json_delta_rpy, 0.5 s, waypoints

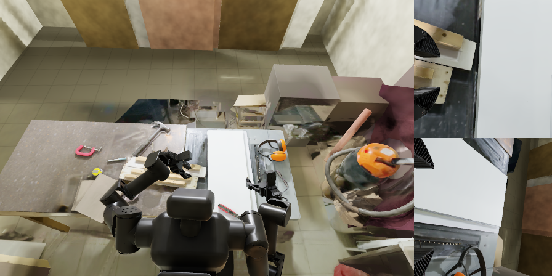R 372 -336 188, 78 21 -59, 26 -97 0, 105. L 417 55 119, 5 -50 -86, -100 -10 0, 43. Camera -148 -43 1357, 55 -1 -83, 2 -100 2

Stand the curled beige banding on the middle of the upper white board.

{"left": {"position": {"x": 97.8, "y": 112.0, "z": -10.0}, "rotation": {"roll": 0.1, "pitch": -0.1, "yaw": 19.9}, "grip": 0.39}}
